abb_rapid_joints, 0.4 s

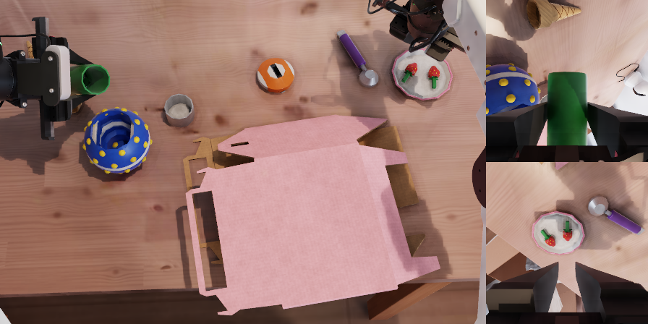R joints 7 135 128 -70 16 45, 509 -278 117, 24 -22 -95, 63 78 -2, 20. L joints 5 111 84 -37 39 99, 460 245 129, 39 -58 -71, 87 -3 50, 43. Camera -2 29 885, 39 -2 -92, -4 -100 0
T_ROB_R: MoveAbsJ [7.2,135.2,127.6,-69.7,15.8,44.5], vmax, fine, tool0;
T_ROB_R: g_MoveTo 20.5;
T_ROB_L: MoveAbsJ [5.5,110.7,84.3,-37.4,38.5,99.3], vmax, fine, tool0;
T_ROB_L: g_MoveTo 43.3;

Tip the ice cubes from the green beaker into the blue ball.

T_ROB_R: g_MoveTo 19.9;
T_ROB_L: MoveAbsJ [5.3,104.8,77.1,-33.7,33.6,104.7], vmax, fine, tool0;
T_ROB_L: g_MoveTo 29.7;
